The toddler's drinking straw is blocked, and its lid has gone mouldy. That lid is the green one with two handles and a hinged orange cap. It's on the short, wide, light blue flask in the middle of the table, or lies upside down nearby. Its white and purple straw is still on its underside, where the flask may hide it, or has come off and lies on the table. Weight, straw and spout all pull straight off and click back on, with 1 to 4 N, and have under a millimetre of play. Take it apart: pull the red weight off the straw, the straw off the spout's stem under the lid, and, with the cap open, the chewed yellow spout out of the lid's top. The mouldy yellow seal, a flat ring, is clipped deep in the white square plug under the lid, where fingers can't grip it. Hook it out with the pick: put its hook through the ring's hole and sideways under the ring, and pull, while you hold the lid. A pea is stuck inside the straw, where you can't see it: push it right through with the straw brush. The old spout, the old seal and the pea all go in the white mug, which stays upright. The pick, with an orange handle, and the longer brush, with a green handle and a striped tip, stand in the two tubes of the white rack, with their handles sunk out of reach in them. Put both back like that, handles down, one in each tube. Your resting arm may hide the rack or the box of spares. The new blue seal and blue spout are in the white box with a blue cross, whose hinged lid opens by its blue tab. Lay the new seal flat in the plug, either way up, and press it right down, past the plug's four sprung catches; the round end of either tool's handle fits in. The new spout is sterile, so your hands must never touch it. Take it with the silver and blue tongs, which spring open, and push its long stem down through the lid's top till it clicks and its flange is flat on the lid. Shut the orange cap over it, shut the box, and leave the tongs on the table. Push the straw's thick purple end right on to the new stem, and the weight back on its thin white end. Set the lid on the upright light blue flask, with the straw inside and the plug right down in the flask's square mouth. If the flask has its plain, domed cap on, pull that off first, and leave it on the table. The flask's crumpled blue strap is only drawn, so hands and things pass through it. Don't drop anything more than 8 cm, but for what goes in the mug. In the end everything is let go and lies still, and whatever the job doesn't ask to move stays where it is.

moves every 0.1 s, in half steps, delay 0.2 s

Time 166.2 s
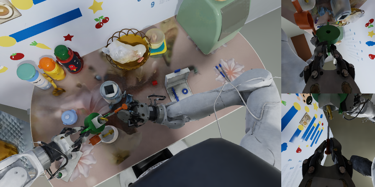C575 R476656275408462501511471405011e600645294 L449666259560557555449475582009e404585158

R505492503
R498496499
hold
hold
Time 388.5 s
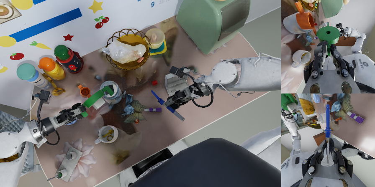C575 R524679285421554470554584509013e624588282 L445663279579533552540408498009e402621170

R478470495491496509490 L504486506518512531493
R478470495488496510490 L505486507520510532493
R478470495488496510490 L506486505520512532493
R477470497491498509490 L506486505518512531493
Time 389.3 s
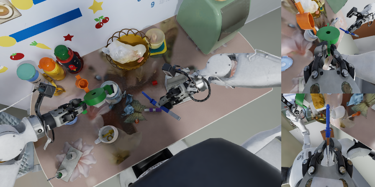C575 R515667283418538458543590499013e626597284 L446660281567553552573440467009e401615169

R477472497490496506490 L507484504519514530493e501502498
R477474497489496508490 L506484505519514530493e501504498
R478476495490496506490 L507486504519514530493
R480478495491496504490 L508486502519516530493
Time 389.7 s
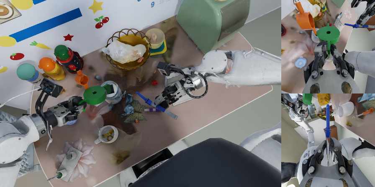C575 R510660282417530454537593494013e625601286 L446658282559561553580464453009e401614170

R479478496493496505490 L508482502519516530493
R479478498492496507490 L507482504519516530493
R478478495490496506490 L508482502519518530493
R478480495491496504490 L506484501519518530493
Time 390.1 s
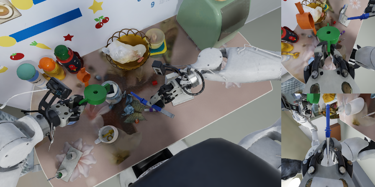C575 R506655281417523450533594488013e620598290 L447655283550566556580489441009e400613169

R479480496493494505490 L506482501519518530493
R479480498493496505490 L506482501520518528493
R478480500491496504490 L508482502520518528493
R479480498491496504490 L507484499520518528493
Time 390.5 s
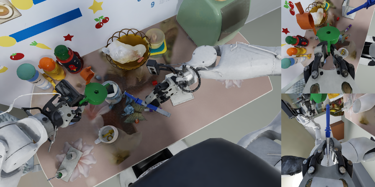C575 R501650281417516446529594483013e615596293 L447652284543569559571515431009e400612169

R479482498493496505490 L507482499520518528493
R479482498493496505490 L507482499519518525493e501508494
R478482500493496505490 L507482499520520526493e501510494
R479482498493496505490 L507484499520520526493
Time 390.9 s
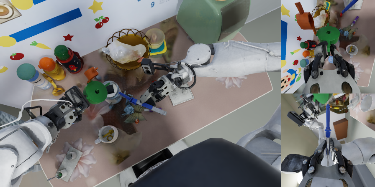C575 R497645280418509444526594478013e610595296 L448648284536568563555539426009e400611168

R479482498491496504490 L507484499519520525493
R479482498491496504490 L507484499520520523493
R478482500493496505490 L508484497521520524493
R478482500493496505490 L506486496521520524493
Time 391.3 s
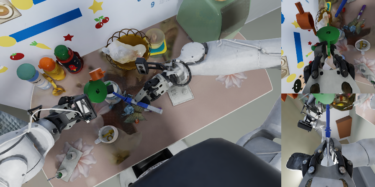C575 R492641280419503442523593473013e605595299 L449644285533565568535559427009e400612167

R478482500493496505490 L506486496520520523493
R479484498493496505490 L506486496520520523493
R479484498493496505490 L508486497521520524493
R487490500 L505494498512512513493
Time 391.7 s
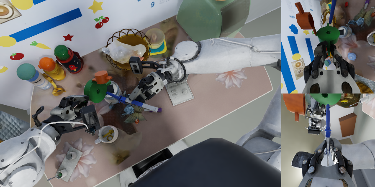C575 R488637280420496440520593468013e600595301 L450641285532560574511575434009e401612164

R496498500
hold
hold
hold
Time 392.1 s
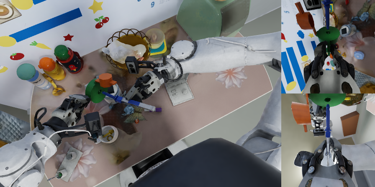C575 R486635280421493439518592466013e597596302 L452639284533557575501579439009e401612162

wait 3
R495502502
R488502505499498502490
R488502505
R488504505500498500490
R488504505
R490504506
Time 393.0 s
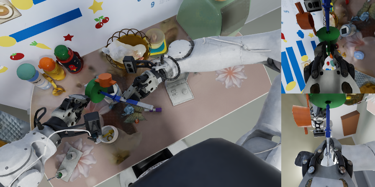C575 R484636281422492438518592466013e595596303 L451639284533557575501579439009e401612162

R490504506
R488506505
R489504504
R489504504
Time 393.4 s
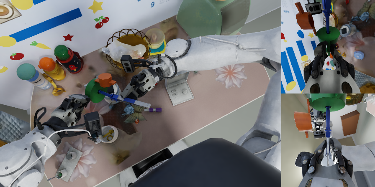C575 R482637282422493437518592466013e592596304 L451639284533557575501579439009e401612162

R488504505
R490504506
R490504506
R487506507
